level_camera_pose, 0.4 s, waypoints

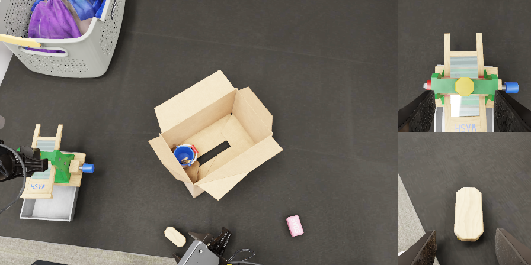R -30 828 46, -60 66 46, 61 -1 80, 52. L -344 645 207, 3 87 49, 100 -1 -5, 52. Camera 854, 0 93 36, 100 0 0
R493707261440566546561499580052 L414661302503587549600499495052

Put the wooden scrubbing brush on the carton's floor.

R489709265440565547561499579052
